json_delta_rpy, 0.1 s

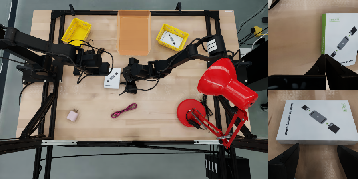R -31 69 16, 6 76 -65, 100 -7 1, 50. L -27 192 67, -2 -34 -94, -8 -94 34, 0. Camera -312 15 953, 22 -1 -97, 0 -100 1

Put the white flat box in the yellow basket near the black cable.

{"right": {"position": {"x": -0.7, "y": -0.3, "z": 0.3}, "rotation": {"roll": 0.6, "pitch": 0.1, "yaw": 0.1}}, "left": {"position": {"x": -0.1, "y": -3.2, "z": -11.1}, "rotation": {"roll": -0.2, "pitch": -0.1, "yaw": 0.2}}}
